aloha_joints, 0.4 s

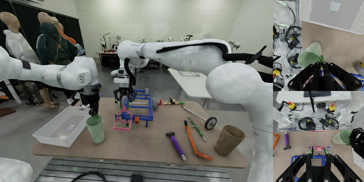R joints 19 32 33 -72 8 79 -126, 366 64 218, -54 1 -84, 2 100 0, 43. L joints -2 -29 -22 -146 -14 116 -116, 342 233 147, -6 -1 -100, 98 21 -7, 4. Camera -102 -27 571, 88 4 -47, 6 -100 1
[-0.032, -0.502, -0.391, -2.541, -0.248, 2.018, -2.030, 0.05, 0.337, 0.552, 0.579, -1.252, 0.148, 1.373, -2.203, 0.52]

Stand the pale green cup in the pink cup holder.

[-0.032, -0.502, -0.391, -2.542, -0.248, 2.018, -2.030, 0.00, 0.337, 0.551, 0.581, -1.258, 0.148, 1.376, -2.207, 0.01]
